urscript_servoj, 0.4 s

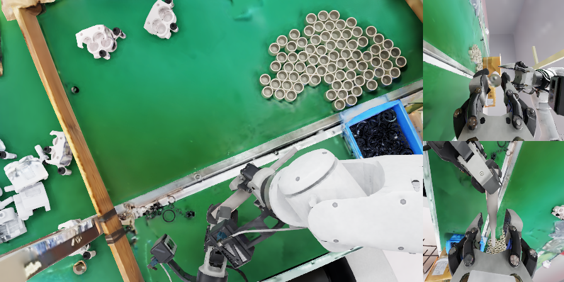R joints 7 -88 -21 -74 -19 -33 48, 410 106 176, 3 29 -96, 93 35 14, 46. L joints 108 -95 -99 -98 -1 -19 -40, 386 164 161, 87 -49 -1, 1 -1 100, 25. Camera 488 143 820, 5 0 -100, -33 -94 -1
servoj([0.1238, -1.5287, -0.3634, -1.2898, -0.3334, -0.5713, 0.8320]) # right
rq_move(157) # right
servoj([1.8815, -1.6555, -1.7223, -1.7155, -0.0118, -0.3312, -0.6995]) # left
rq_move(202) # left

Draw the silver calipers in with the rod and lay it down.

servoj([0.1458, -1.5127, -0.3562, -1.3208, -0.3009, -0.5543, 0.8623]) # right
rq_move(145) # right
servoj([1.8814, -1.6559, -1.7226, -1.7182, -0.0156, -0.3342, -0.7000]) # left
rq_move(255) # left
